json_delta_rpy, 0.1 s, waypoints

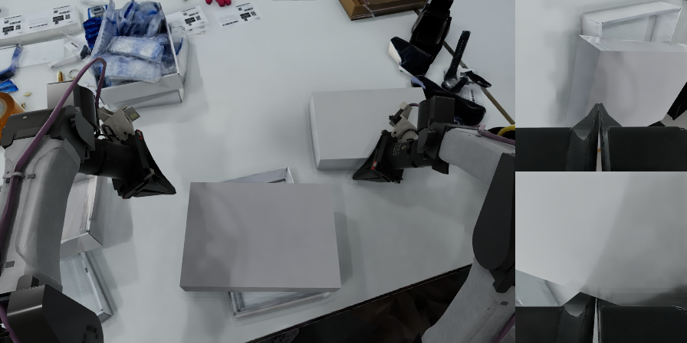R 402 -307 24, 47 40 -79, -41 -69 -59, 0. L 418 107 151, 13 -56 -82, 2 -82 56, 0. Camera 112 20 703, 46 -13 -88, -27 -96 0

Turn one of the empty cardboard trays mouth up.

{"right": {"position": {"x": 0.9, "y": -0.7, "z": 1.0}, "rotation": {"roll": -0.9, "pitch": 0.1, "yaw": 0.4}}, "left": {"position": {"x": 0.3, "y": 0.9, "z": 0.6}, "rotation": {"roll": 0.2, "pitch": 0.0, "yaw": -0.1}}}
